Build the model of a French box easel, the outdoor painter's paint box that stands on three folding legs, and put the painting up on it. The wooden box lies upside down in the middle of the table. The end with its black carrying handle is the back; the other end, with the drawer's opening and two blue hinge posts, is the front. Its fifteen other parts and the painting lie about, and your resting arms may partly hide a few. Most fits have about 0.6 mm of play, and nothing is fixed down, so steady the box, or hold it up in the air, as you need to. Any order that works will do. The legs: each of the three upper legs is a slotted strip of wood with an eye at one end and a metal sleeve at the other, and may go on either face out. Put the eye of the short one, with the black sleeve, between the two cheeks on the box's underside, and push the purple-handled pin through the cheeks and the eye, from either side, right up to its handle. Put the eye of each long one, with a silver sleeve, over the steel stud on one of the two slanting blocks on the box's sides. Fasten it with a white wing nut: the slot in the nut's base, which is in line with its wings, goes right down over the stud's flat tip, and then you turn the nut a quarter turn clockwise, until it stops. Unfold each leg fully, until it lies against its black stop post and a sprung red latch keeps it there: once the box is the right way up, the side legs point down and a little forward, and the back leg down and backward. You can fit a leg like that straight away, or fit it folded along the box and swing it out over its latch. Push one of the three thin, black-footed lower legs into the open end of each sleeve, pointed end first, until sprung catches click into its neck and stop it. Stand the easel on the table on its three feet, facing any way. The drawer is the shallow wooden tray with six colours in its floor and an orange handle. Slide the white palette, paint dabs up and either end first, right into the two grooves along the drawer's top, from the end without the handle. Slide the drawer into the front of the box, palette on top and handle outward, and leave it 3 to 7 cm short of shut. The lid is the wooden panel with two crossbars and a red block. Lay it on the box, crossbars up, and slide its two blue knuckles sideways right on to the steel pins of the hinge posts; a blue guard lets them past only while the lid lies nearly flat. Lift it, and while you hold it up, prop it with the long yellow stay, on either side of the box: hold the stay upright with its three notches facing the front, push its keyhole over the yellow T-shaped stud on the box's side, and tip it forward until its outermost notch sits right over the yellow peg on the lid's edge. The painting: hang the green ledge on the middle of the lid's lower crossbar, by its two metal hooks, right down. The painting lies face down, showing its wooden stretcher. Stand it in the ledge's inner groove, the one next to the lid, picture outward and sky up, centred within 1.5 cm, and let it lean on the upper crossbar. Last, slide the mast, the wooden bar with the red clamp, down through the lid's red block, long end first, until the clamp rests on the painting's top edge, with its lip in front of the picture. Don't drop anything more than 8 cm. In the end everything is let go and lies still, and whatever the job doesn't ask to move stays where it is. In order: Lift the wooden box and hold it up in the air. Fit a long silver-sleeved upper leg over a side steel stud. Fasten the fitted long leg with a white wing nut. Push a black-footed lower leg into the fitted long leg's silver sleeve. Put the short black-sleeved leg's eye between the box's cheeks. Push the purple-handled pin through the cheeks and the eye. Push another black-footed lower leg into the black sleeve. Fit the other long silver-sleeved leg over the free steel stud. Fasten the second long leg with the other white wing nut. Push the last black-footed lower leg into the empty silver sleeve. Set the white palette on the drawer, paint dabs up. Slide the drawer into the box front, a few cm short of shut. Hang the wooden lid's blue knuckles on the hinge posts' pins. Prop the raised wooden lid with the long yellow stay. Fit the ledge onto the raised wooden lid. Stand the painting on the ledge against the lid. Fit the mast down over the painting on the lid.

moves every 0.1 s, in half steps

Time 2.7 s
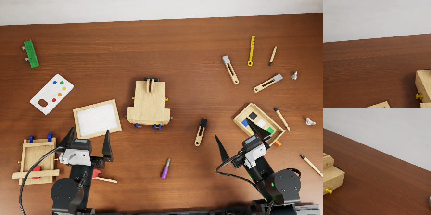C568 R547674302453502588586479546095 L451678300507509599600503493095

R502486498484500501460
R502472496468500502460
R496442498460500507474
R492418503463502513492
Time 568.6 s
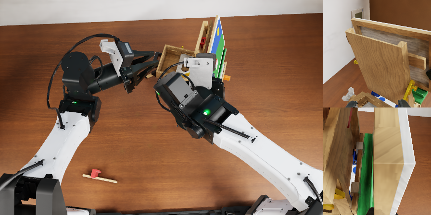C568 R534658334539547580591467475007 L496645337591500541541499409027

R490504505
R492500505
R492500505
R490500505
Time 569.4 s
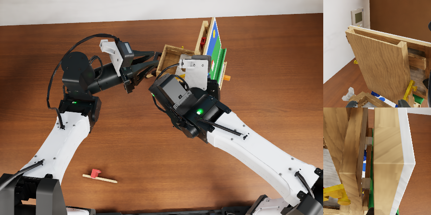C568 R532661334539547579591466475007 L496645337591500541541499409027

R490494505
R492492505
R496488504504500506494
R496488504
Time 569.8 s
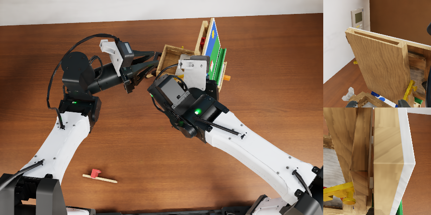C568 R531661334539546579591466475007 L496645337591500541541499409027

R496490504
R496490502
R498490502
R498490502
R496490502
R498490502
R498490502
R498492502
R498492502
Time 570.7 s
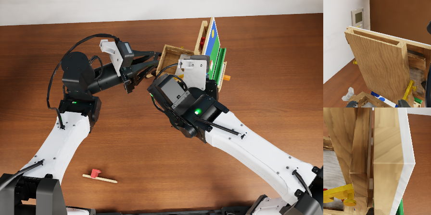C568 R531661334539546580591467474007 L496645337591500542542499409027

R498492502
R498494502
hold
hold
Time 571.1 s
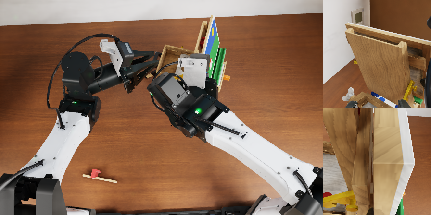C568 R531660335538546580591469474007 L496645337591500542542499409027

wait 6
R504504498498502498494
R506508500
R508510499498502496494
R508510499
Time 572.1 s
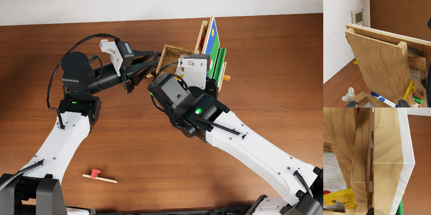C568 R531660335538546580591468475007 L496645337591500542542499409027

R508514499496502496494
R510516499496502496494
R508520501
R508522501498502498494
R508522501
R510522499
R510524497496500496494
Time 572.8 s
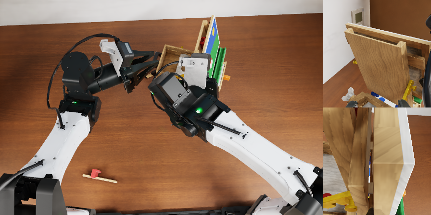C568 R531660335538546580592470474007 L496645337591500542542499409027

R508524497496500496494
R508522495496500496494
R506520498496500496494
R504514498
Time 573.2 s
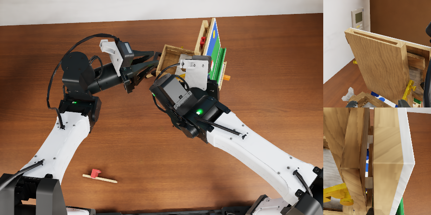C568 R532662335539547580591468474007 L496645337591500542542499409027

R502506500
R500504500
R500504500
R500504500
R500504500
R500504500
hold
R500504500
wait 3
R498502500
R498500498
R498500500500500500514
R498500500500500500512
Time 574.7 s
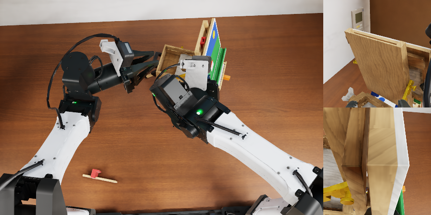C568 R532662335538547580591468475014 L496645337591500542542499409027

R498500500500500500509
R498496500
R500496500
R500494500
R493496481
